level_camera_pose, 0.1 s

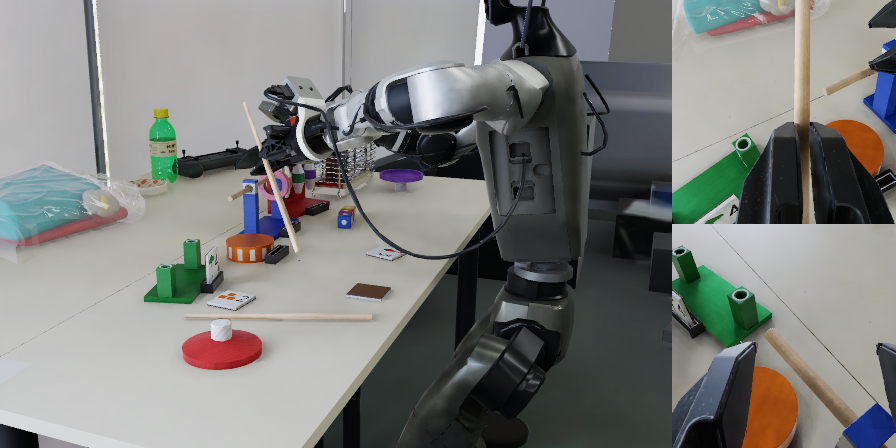R -140 268 1268, -77 36 -53, -56 0 83, 52. L -98 219 1134, -71 35 61, 68 17 71, 6. Camera 400, 0 27 96, 100 0 0
R465567567423536447444500583052 L476555533429535561568517571006

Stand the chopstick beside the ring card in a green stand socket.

R464565565423535447442497582053 L467548533420518558560516578000
